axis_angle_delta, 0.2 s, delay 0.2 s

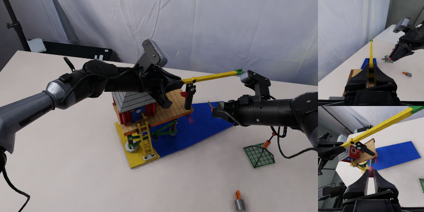R 382 -150 217, 37 66 -65, 33 -75 -58, 12. L 426 -30 265, 47 -77 -43, -85 -52 0, 9. Camera -16 -55 734, 60 10 -79, 16 -99 0

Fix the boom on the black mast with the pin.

right position: 0.4 3.1 1.4; rotation: 0.86 -0.30 0.41 8.2; gripper: 0.0
left position: 0.0 0.0 0.0; rotation: -0.64 -0.30 -0.71 0.1; gripper: 0.0
